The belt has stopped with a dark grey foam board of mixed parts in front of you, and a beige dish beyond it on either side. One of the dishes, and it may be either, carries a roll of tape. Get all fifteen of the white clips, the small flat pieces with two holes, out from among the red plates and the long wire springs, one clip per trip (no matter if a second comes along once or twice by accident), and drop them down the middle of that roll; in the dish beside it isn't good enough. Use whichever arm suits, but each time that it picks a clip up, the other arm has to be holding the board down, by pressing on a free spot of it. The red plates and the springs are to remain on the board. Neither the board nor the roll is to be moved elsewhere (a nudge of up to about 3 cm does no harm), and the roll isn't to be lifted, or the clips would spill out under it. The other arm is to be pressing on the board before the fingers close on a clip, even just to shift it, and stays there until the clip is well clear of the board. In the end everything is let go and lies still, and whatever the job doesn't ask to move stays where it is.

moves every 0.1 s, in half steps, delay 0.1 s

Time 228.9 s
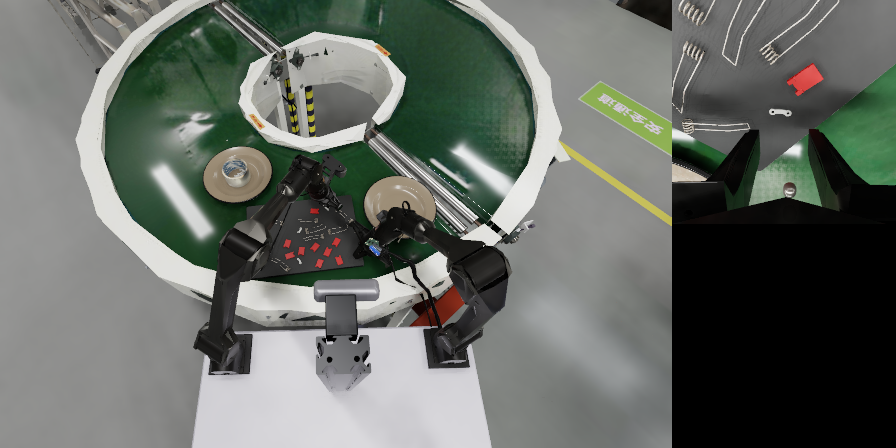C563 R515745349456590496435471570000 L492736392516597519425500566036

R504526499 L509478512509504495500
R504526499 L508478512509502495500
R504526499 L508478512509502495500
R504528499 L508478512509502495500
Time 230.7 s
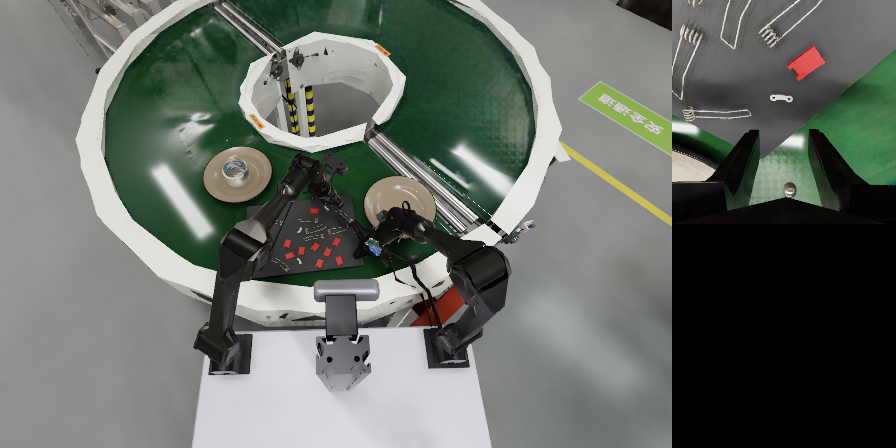C563 R515745349456590496435471570000 L494736394519596521426500567036

R504526499 L499554496489500507500
R504526499 L499546498493500504500
R504526499 L499538498
R504526499 L498534499
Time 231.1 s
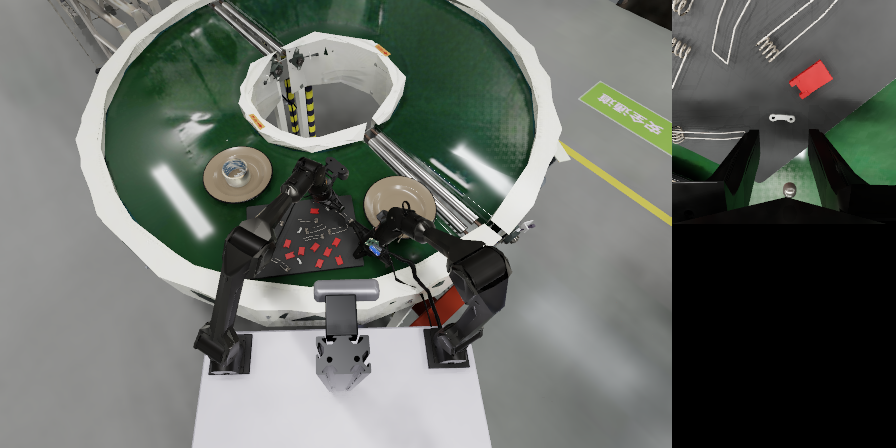C563 R515745349456590496435471570000 L494742394517597518426500567036

R504526499 L497538497
R504526499 L496542495
R504526499 L496544495
R504526499 L496534495497500503464
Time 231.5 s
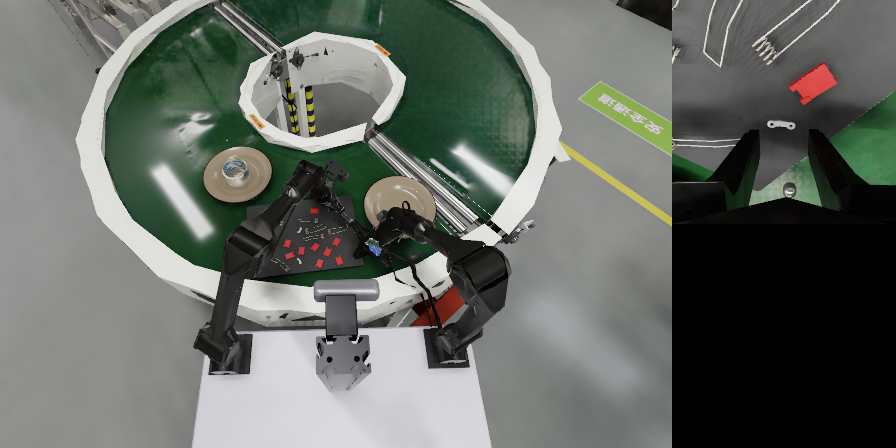C563 R515745349456590496435471570000 L494745395517597518425500566036

R504526499 L496530495497502503464
R504526499 L497530490495502504479
R504526499 L500528485493502504500
R504526499 L500528485493502504500
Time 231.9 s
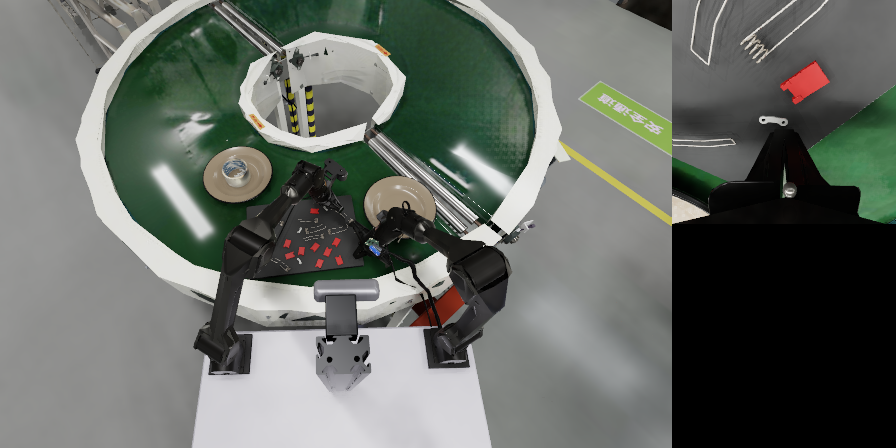C563 R515745349456590496435471570000 L494745396517596520425500566000

R504526499 L500528485493502504500
R504526499 L500526485493502504500
R504526499 L500484484497502503500
R504526499 L500442484498502501500
R504526499 L500446484
R504526499 L499452490
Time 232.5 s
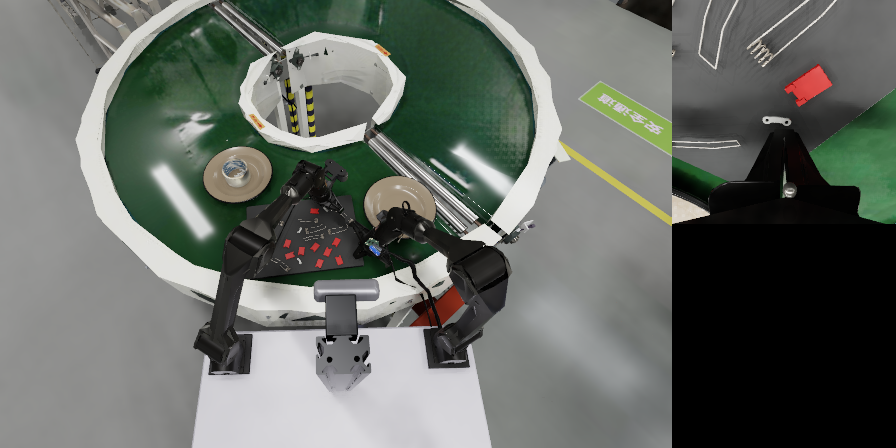C563 R515745349456590496435471570000 L494744394516597518425500567000

R504526499 L498466499
R504526499 L496476501
R504526499 L496480501
R504526499 L496480501
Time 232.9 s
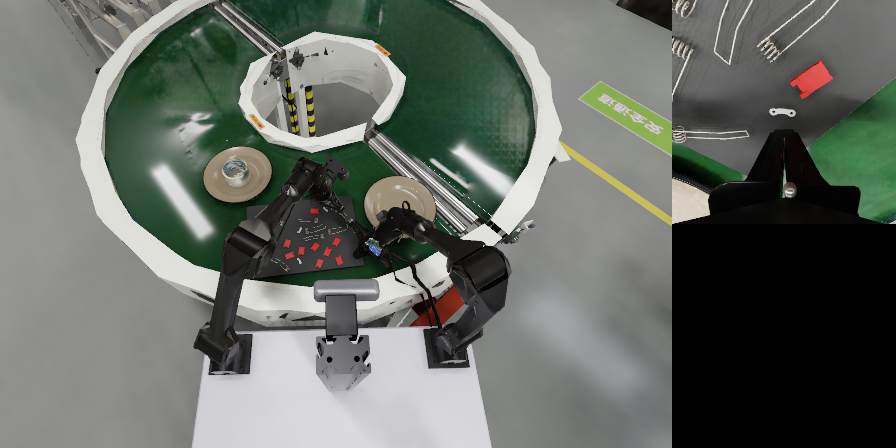C563 R515745349456590496435471570000 L494741394516597518426500567000

R504526499 L496482501
R504526499 L499486502
R504526499 L499492502
R504526499
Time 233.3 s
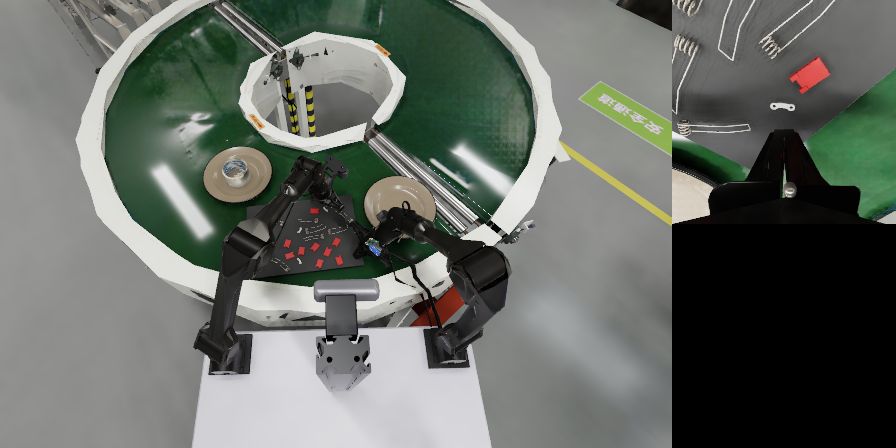C563 R515745349456590496435471570000 L494739394517597519426500567000

R504526499
R504526499
R504526499 L498502501502486499524
R504526499 L498502501503470497524
R504526499 L496502501507454494517
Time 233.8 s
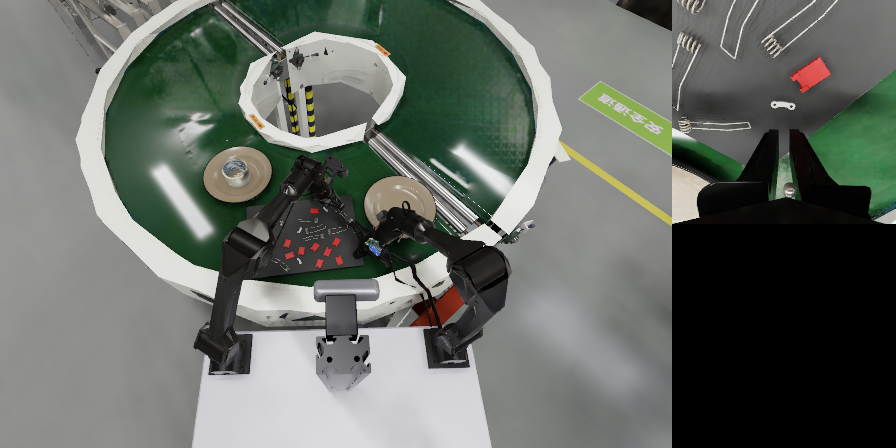C563 R515745349456590496435471570000 L494738393517597519423501564015

R504526499 L499504502509444495500
R504528499 L499504504511434495500
R504528499 L497504505513428494500
R504528499 L495506505512424492500
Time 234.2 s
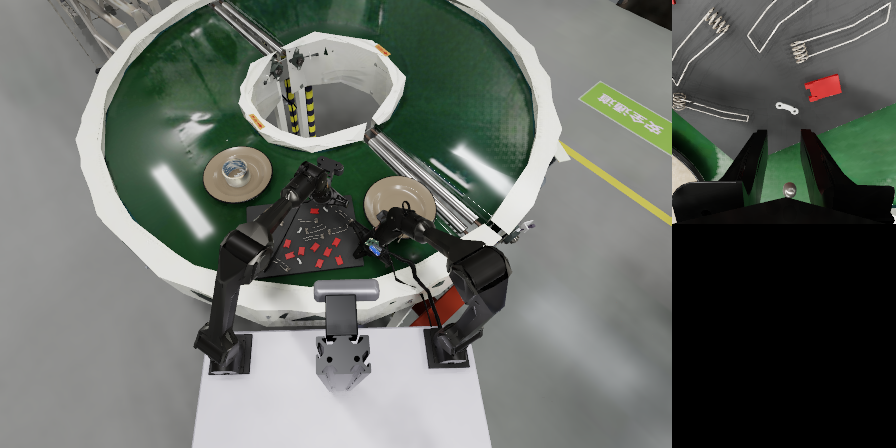C563 R515745349456590496435471570000 L493738393512596527406502535024

R504528499 L494506508512422492500
R504528499 L494506508513424494500
R504528499 L494504508514424496500
R504526499 L491506506512430499500
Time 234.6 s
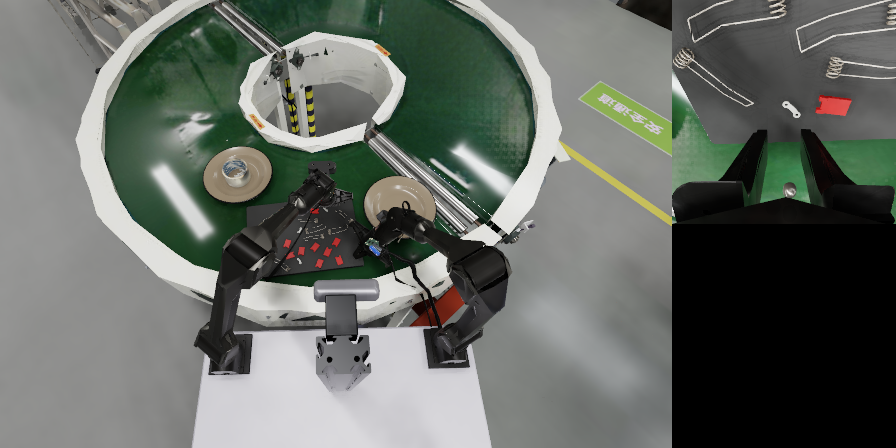C563 R515745349456590496435471570000 L493738393502594535401506491024

R504528499 L489510507511432501500
R504526499 L488512508509442502500
R504528499 L485512506509450504500
R504528499 L485512506506470509500
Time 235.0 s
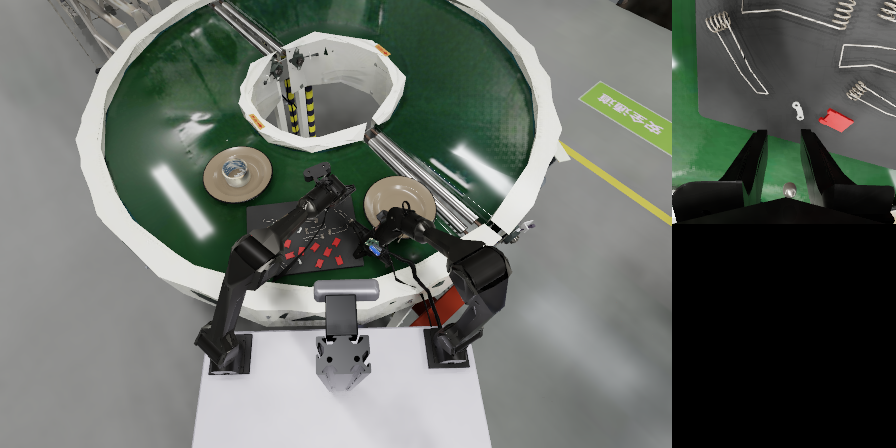C563 R515745349456589496435471570000 L494738393492592538411511455024

R504528499 L485510506505486511500
R504528499 L484510509503496512500
R504528499 L484508509503500512500
R504526499 L484508509504502514500
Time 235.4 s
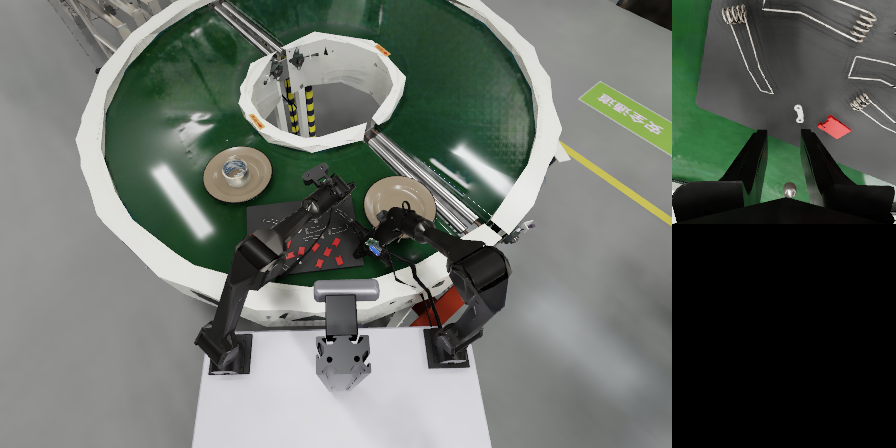C563 R515745349456589496435471570000 L494738392489592538417513446024

R504528499 L484510509504502514500
R504528499 L487508506503502512500
R504526499 L492504502502502508500
R504526499 L496502499
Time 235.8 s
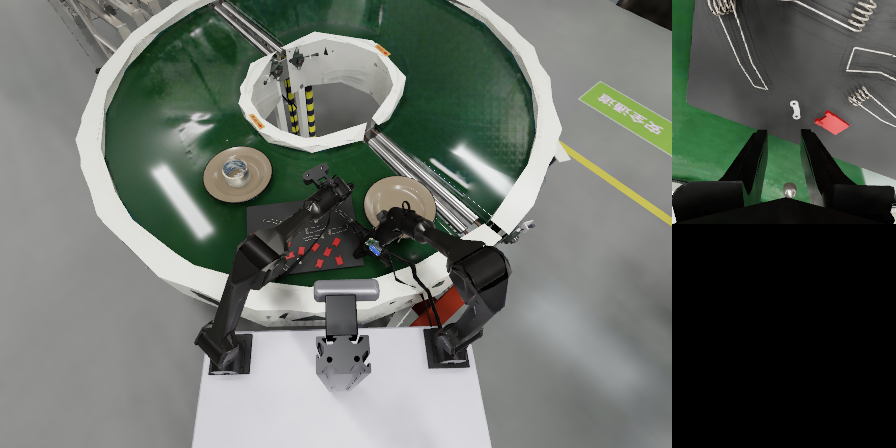C563 R515745349456589496435471570000 L492739394486591539416510447024

R504528499
R504528499
R504526499 L498502499
R504526499
R504528499
R504526499
R504526499 L500514500496500501500
R504528499 L500528500493500504500
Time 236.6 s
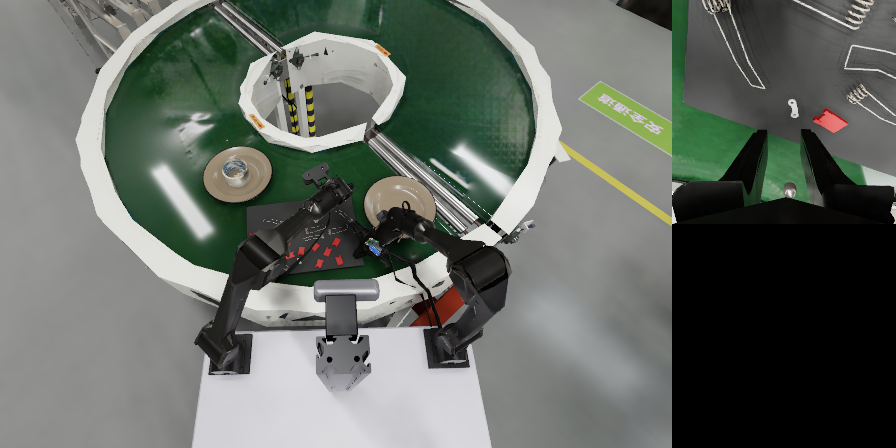C563 R515745349456589496435471570000 L492739393485591540415509447024

R504528499 L500532500493500504500
R504528499 L501528502
R504528499 L503522503
R504526499 L503520503
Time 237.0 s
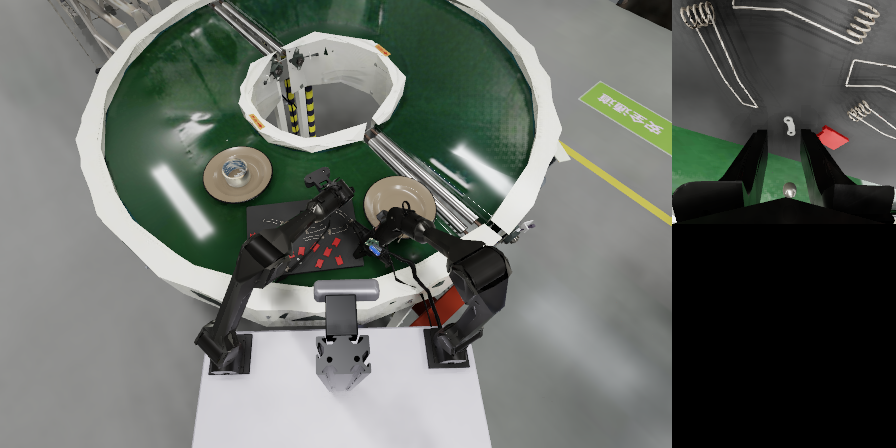C563 R515745349456589496435471570000 L492744393482591537415505447024

R504528499 L503524503
R504528499 L503528503
R504526499 L503526503499500496476
R504528499 L503526503499500496476
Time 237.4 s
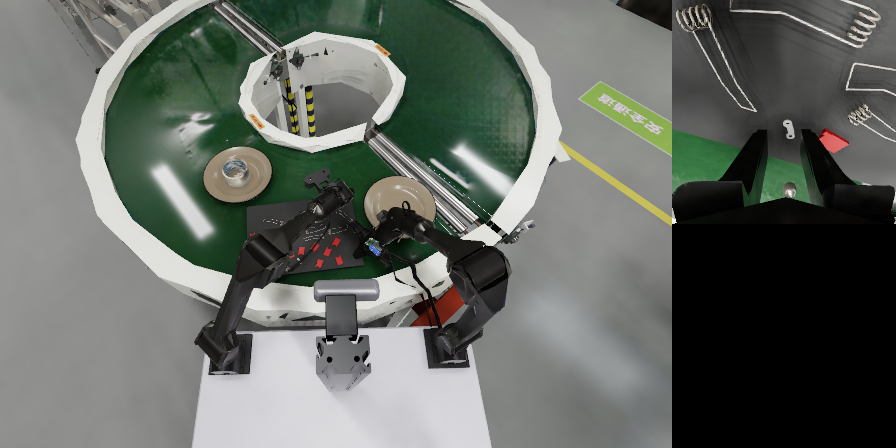C563 R515745349456589496435471570000 L491745393481591537415504447018

R504528499 L508524508501500496489
R504528499 L513524511502500493500
R504528499 L515524508502500493500
R504528499 L515524508500502494500
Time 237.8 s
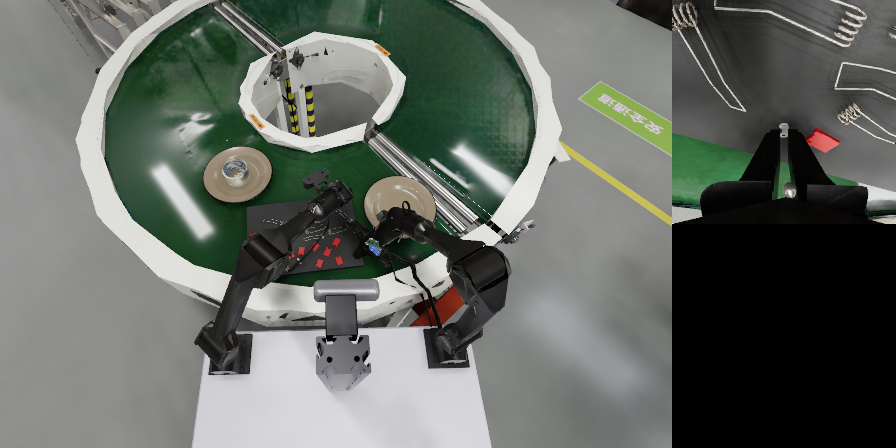C563 R515745349456589496435471570000 L490745392480591536416503446006

R504528499 L513480509506502492496
R504528499 L513438509511502489496
R504528499 L512444507509502489496
R504528499 L510454506508502492496
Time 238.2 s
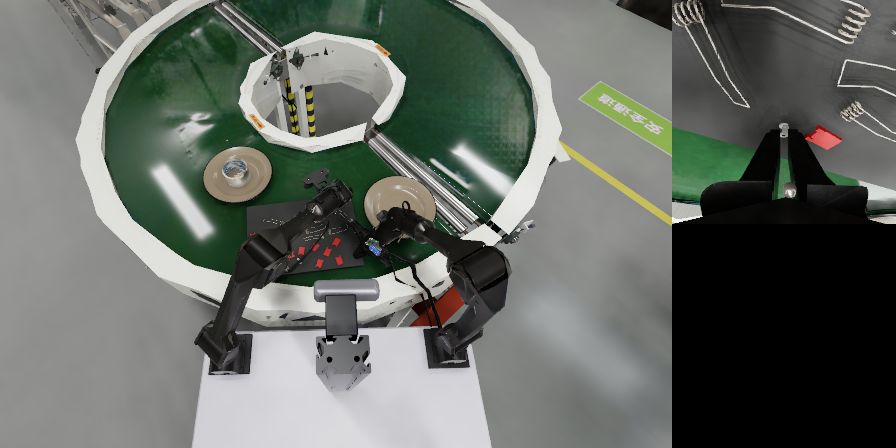C563 R515745349456589496435471570000 L491743393482591537416505446006

R504528499 L509472504505502495496
R504528499 L507484502
R504526499 L507484502
R504526499 L507484502
R504528499 L507486502
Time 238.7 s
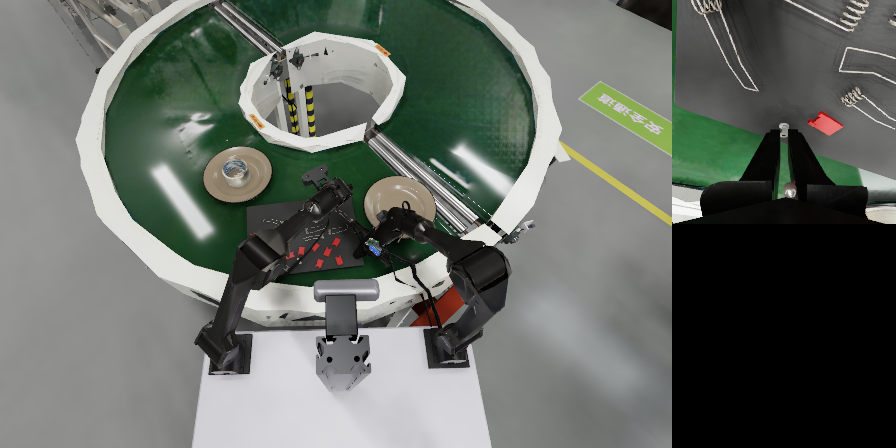C563 R515745349456589496435471570000 L491740393483590539416508446006

R504526499 L504490501
R504526499 L504494501
R504526499
R504526499
